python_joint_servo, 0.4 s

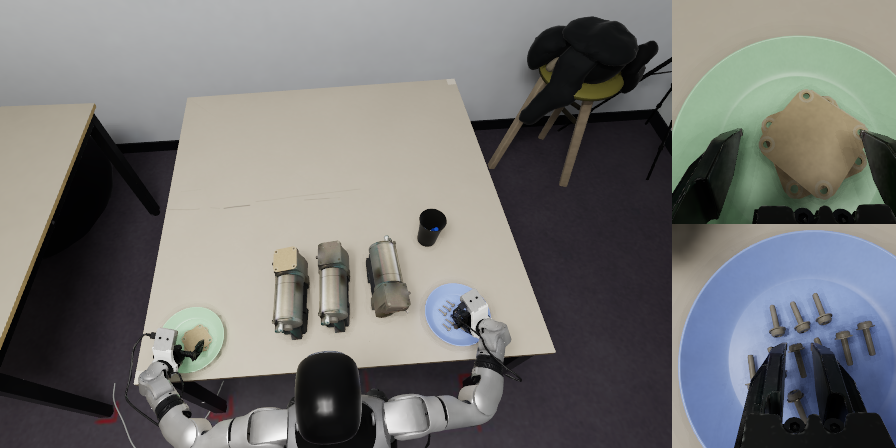R joints -13 -65 -5 29 28 24 59, 275 -359 38, 59 28 -76, 42 -91 -1, 16. L joints -1 72 13 39 -42 11 -56, 263 403 41, 75 -21 -62, -26 -97 2, 81. Camera -86 -8 1174, 52 -2 -85, -7 -100 -2
right.servo_j([-0.225, -1.137, -0.095, 0.514, 0.481, 0.416, 1.035])
right.gripper.move(0.016)
left.servo_j([-0.010, 1.255, 0.224, 0.682, -0.730, 0.196, -0.969])
left.gripper.move(0.081)

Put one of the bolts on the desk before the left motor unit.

right.servo_j([-0.294, -1.087, -0.035, 0.593, 0.438, 0.376, 1.031])
right.gripper.move(0.017)
left.gripper.move(0.082)
